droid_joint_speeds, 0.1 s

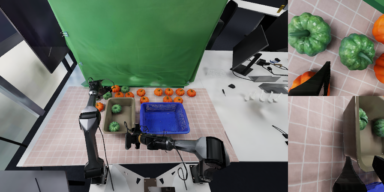R joints 71 99 -65 -40 23 3, 198 116 119, 43 52 -74, 85 4 52, 43. L joints 9 135 -125 -5 63 -17, 559 369 82, 37 0 -93, 42 -89 17, 98. Camera -68 57 852, 62 -3 -78, -1 -100 3

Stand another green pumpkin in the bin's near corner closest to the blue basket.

[0.00, 0.00, 0.00, 0.00, 0.00, 0.00, 0.58, 0.00, 0.00, 0.00, 0.00, 0.00, 0.00, 0.02]
